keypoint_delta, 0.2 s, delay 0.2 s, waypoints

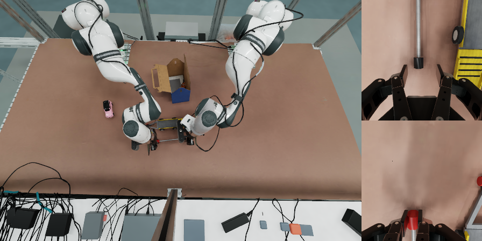R -152 916 162, 14 99 1, -10 0 99, 20. L 38 896 191, -25 97 -1, -12 -2 99, 56. Camera 932, 1 95 32, 100 -1 0

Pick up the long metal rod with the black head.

R499500500499501521502500482 L497520496500501495497500503
